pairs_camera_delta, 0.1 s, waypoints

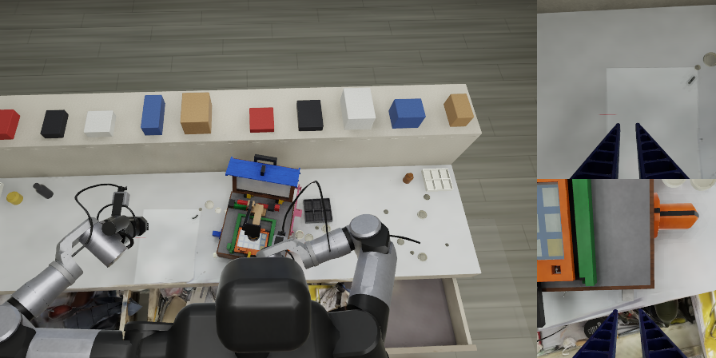R 26 308 1255, 4 17 98, 98 17 -7, 22. L -426 138 1197, -2 -11 99, 100 -2 2, 18. Camera 1341, 1 -42 -91

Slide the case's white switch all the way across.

R: position x=+0 y=+2 z=+6 rotation rx=+0.5 ry=+0.0 rz=-0.3 grip=+1 | L: position x=+0 y=+0 z=+0 rotation rx=+0.1 ry=+0.5 rz=+0.7 grip=+1
